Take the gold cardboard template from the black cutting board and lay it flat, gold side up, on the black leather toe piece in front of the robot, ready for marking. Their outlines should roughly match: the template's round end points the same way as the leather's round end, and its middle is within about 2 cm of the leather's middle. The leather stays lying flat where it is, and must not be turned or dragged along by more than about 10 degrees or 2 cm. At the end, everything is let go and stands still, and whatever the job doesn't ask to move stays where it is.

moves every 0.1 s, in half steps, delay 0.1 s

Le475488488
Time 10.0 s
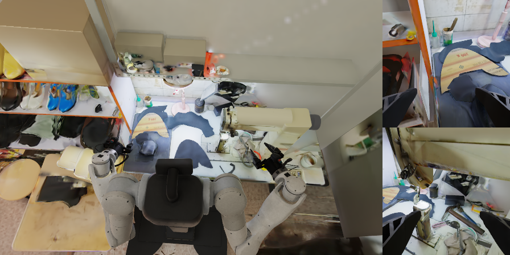C561 R589751358460527588591499542083e563765253 L413786382519558579597499477083e426773261

Le452476476
L502504498e444468472
L502504498e444464474
L502504498e444462476
L502504498e444460480
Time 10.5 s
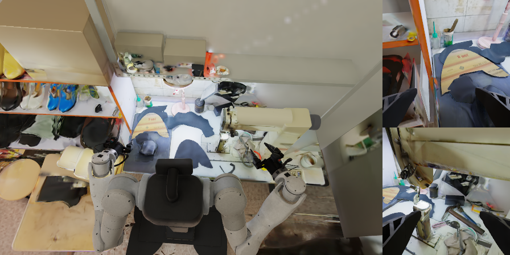C561 R589751358460527588591499542083e563765253 L413785383519557580597498477083e415766257

L500506496e434450481
L500506496e430444481
L500508496e435444485
L502506496
L500504498
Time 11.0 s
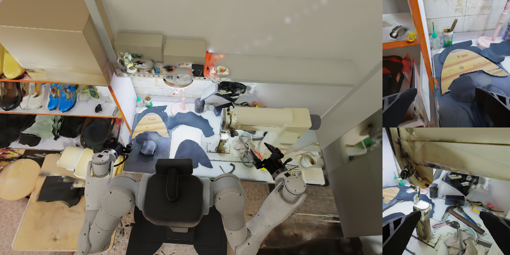C561 R589751358460527588591499542083e563765253 L413786382520558579597500476083e406760254

hold
hold
hold
hold
hold
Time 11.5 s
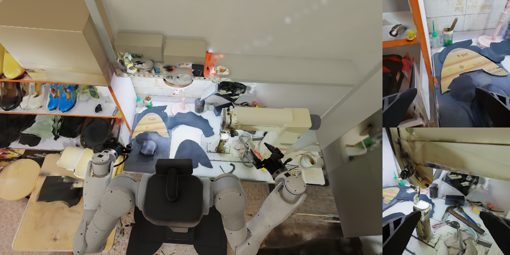C561 R589751358460527588591499542083e563765253 L413786382519558579597499476083e403757254

hold
L510502505494496500500
L521506512490494499500
L540500525486492499500
L546504528478488500500e462518579
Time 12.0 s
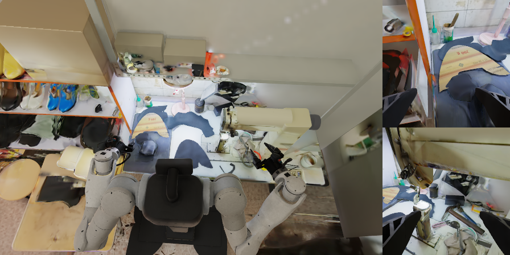C561 R589751358460527588591499542083e563765253 L416788384515565574598498482083e401760261

L561500535476486498500e418484607
L561512535470484502500e426486634
L567520537462482503495e453498664
L571522538458480503495e485512684
L573520540454478506495e508508696
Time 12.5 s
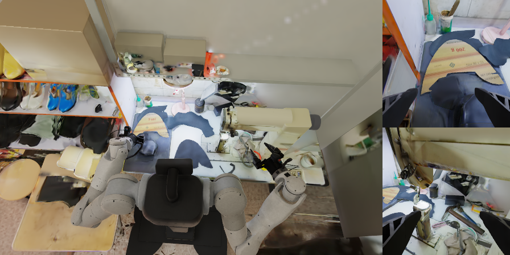C561 R589751358460527588591499542083e563765253 L430790392510577563599491495078e392759287

L576520542452478506500e497470709
L578516542452478506500e479412716
L559512541459480509500e483378694
L546514545465478509500e509384660
L544516547468478507500e541408633
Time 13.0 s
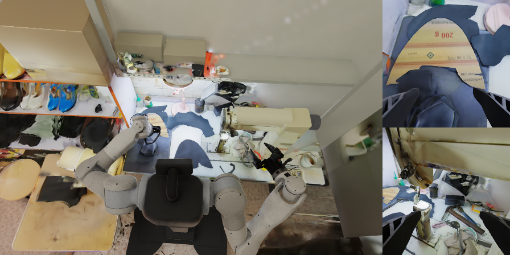C561 R589751358460527588591499542083e563765253 L449795400501595532599494515076e394749326

L544526545472482504495
L545538539474482502495
L534546527480486500500
L522546522488490501500
L513540513492494501500e524484522
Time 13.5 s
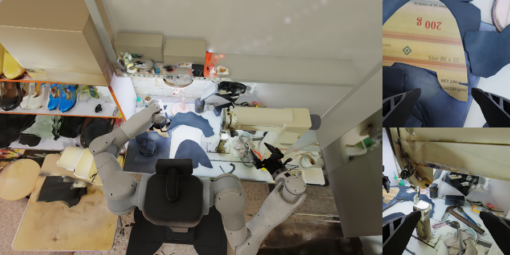C561 R589751358460527588591499542083e563765253 L460805409497599512596499529071e406739347

L511530507e512476519
L499510508
hold
hold
hold
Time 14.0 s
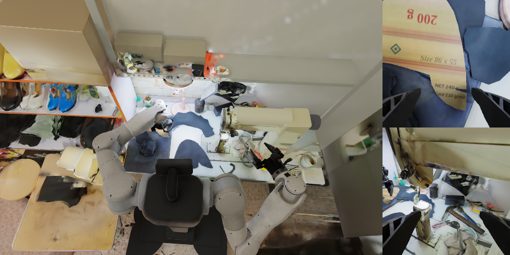C561 R589751358460527588591499542083e563765253 L461809409497599510596500530071e409737349

hold
L502510502
L502524502
L500534500
L500534498e505488508
L500530498e505482510
L496524504
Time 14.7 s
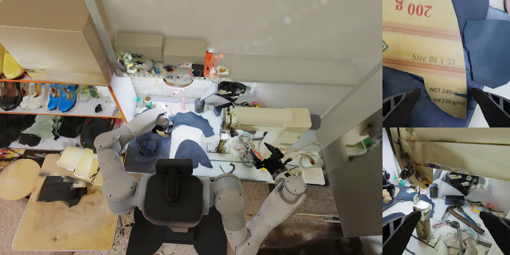C561 R589751358460527588591499542083e563765253 L462816410497599510596500530071e410737350

L498520502
L498516498
L498510498498500500494
L500506498498500500494e502492504
L498506496498500502488e500492504
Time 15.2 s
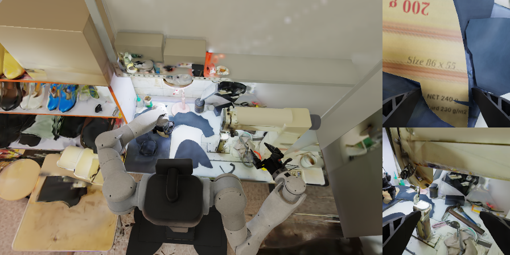C561 R589751358460527588591499542083e563765253 L462818410498599510595499530066e411737350

L496504496500500502488
L494506496500500502488
L494506496498500502488
L494504496498500502494
L494504496500500502494
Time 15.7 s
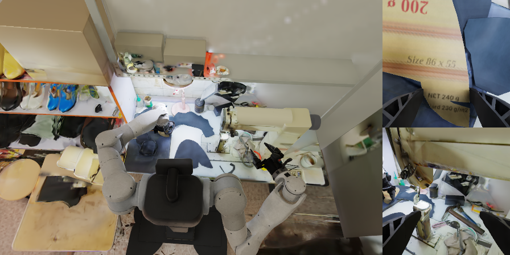C561 R589751358460527588591499542083e563765253 L462818410498599510596499530059e411736351

L494506496500500502494
L496506496498500500504
L496504496
L496504496
L496504496
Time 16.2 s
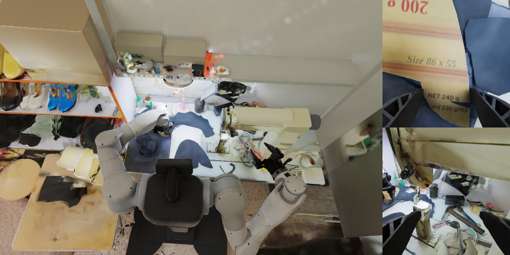C561 R589751358460527588591499542083e563765253 L462818410498599510596499529059e411735351

L496504496
L496504496
L496504496
L496504496
L496504496
L496504496
L496504496
L496504496
L496488496
L496472496
L502442502
L509418507
L522402500e487446511
L533398487e491442513
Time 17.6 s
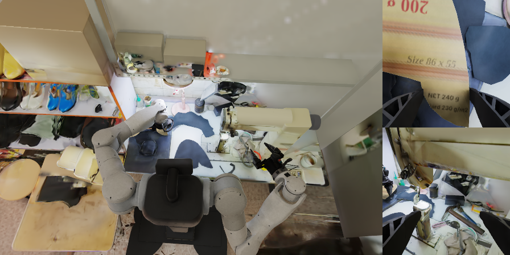C561 R589751358460527588591499542083e563765253 L462805408497600508595501531059e410731352

L558428469504500500500
L580464451504498500500
L598488440502500498500
L594498440502498498500e542488521
L592504441e548486522
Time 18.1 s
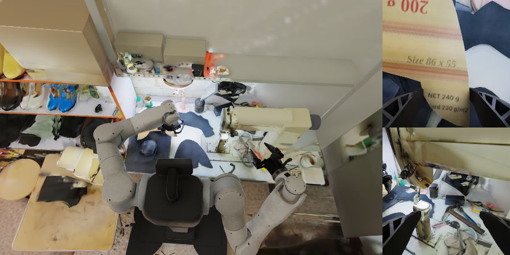C561 R589751358460527588591499542083e563765253 L480797396496599509594500534059e415726356

L592498443502498498500
L592500441
L589504439500498498500
L590504441
L590504441500498500500e575490512
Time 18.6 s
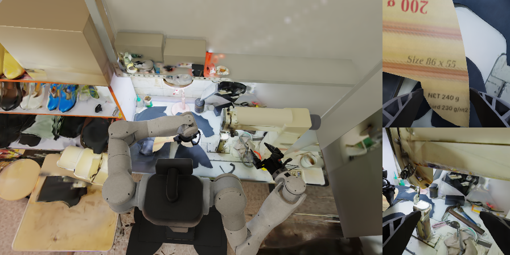C561 R589751358460527588591499542083e563765253 L504798381497599510593499537059e431726360

L588508443500496500500e579490508
L586510447502496500500
L578524452
L569536454502498498500
L550544468
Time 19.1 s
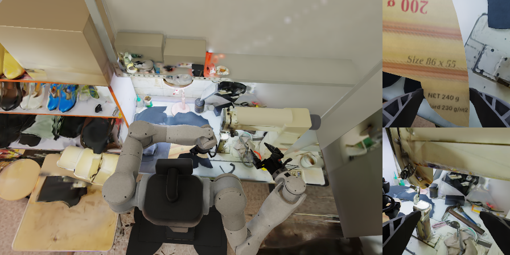C561 R589751358460527588591499542083e563765253 L524804367496599510592499540059e449728360

L536546477
L523536490
L515524493
L508510499e510496499
L506500500e506490502
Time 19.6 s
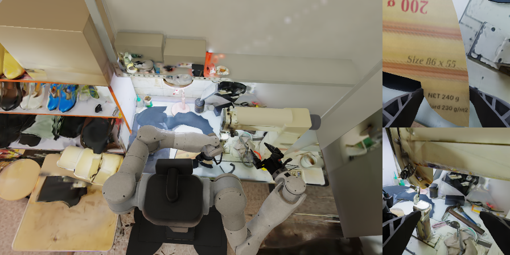C561 R589751358460527588591499542083e563765253 L529813363496599509592500540059e456733357

L504494504
L504496502
L504496500
L504496500
L504496500
L504498500
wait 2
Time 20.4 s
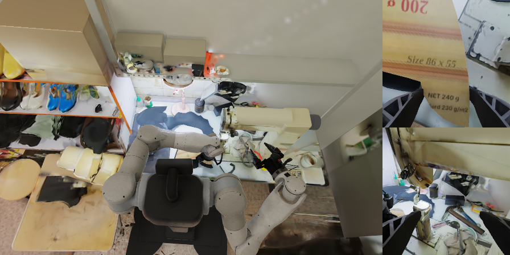C561 R589751358460527588591499542083e563765253 L530812363497599510592499540059e456732357

hold
L500510500
L500522500
L498534498500502502500
L498538498
L496534500
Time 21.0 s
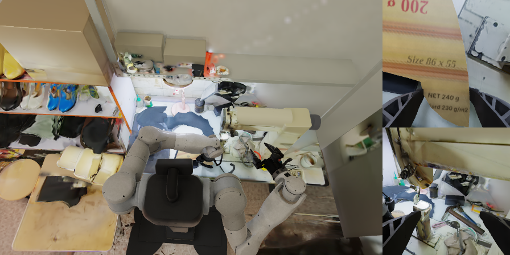C561 R589751358460527588591499542083e563765253 L530817363497599510592499539059e457734357

L496528500
L498520500500502500500
L498514498
L498508500
L496506502
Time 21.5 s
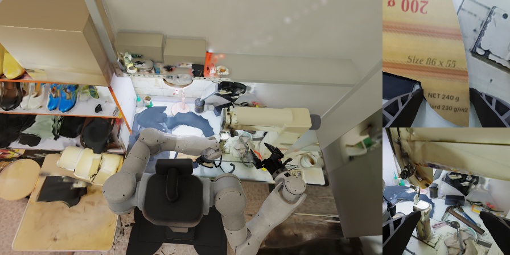C561 R589751358460527588591499542083e563765253 L530821363497599510592499539059e457736356

L498504502
L498504500
L498504500
L498504500
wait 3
L500500500500500500514
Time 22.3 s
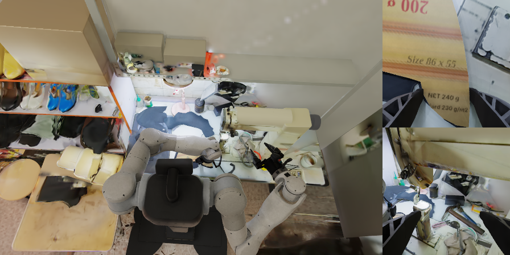C561 R589751358460527588591499542083e563765253 L530822363497599510592499538059e457736356

L500500500500500500513
L500500500500500500508
hold
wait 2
L500488500
L500478500
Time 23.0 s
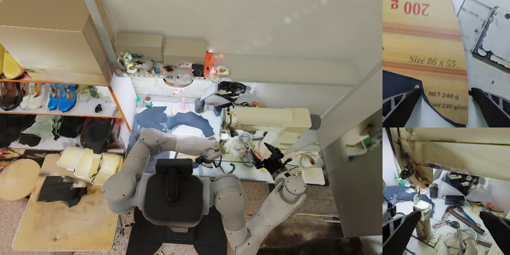C561 R589751358460527588591499542083e563765253 L530821363497599510592499538071e457735356

L498456498
L496442496
L491430487500500500506
L484426477500500500506
L484436477500500498507
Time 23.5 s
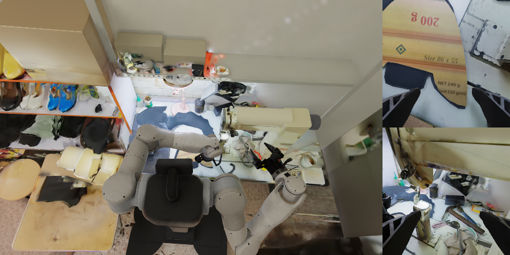C561 R589751358460527588591499542083e563765253 L527807360496599510592500539076e454730359

L484446479500502498505
L487460483
L493468489
L496484494
L498492498e500486502
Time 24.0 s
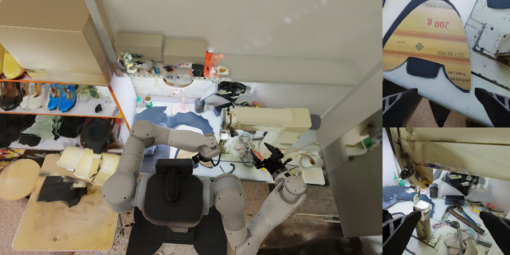C561 R589751358460527588591499542083e563765253 L525798357497599511593499538080e451725360

Le500488502
hold
hold
hold
hold
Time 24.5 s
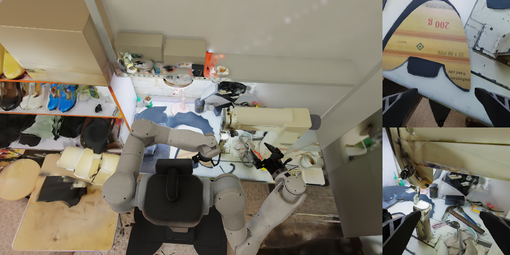C561 R589751358460527588591499542083e563765253 L525798357497599510593499538080e450724361

hold
hold
hold
hold
hold
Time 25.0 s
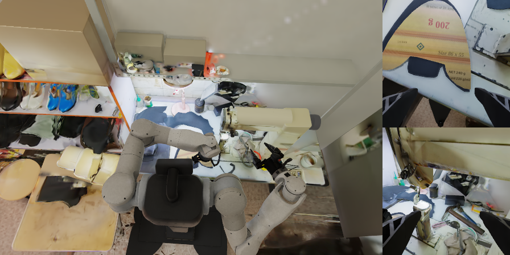C561 R589751358460527588591499542083e563765253 L524798357497599510593499538080e450723361

hold
hold
hold
hold
hold
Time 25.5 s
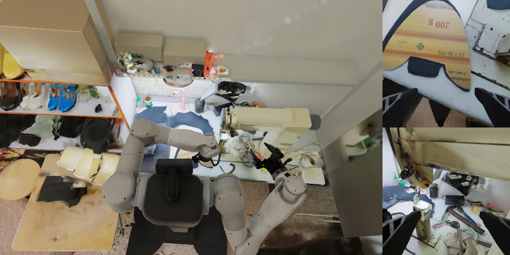C561 R589751358460527588591499542083e563765253 L524798357497599510593499538080e450723361

done
